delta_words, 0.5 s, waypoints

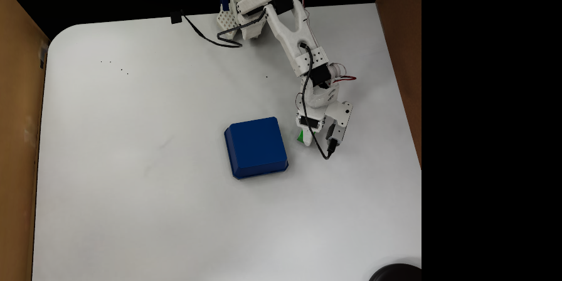R 191 715 273, 13 96 -26, 46 17 87, 25. Camera 749, -1 94 35, 100 1 0

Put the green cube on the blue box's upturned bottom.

R left 65 up 54 near 18 tipnear 2 cw 11 tipright 1 close 17
